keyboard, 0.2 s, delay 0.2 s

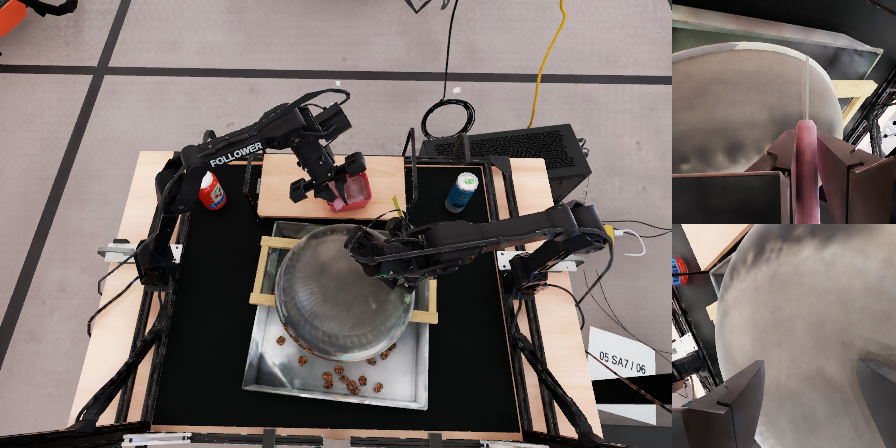R 53 820 276, -50 82 28, 73 57 -37, 50. L 7 820 420, 47 80 -38, 88 -41 23, 10. Camera 1026, -1 91 41, 100 1 0

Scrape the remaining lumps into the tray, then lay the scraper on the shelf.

R> d1 L> d4 f7 w25 k2 q8 j2 x10
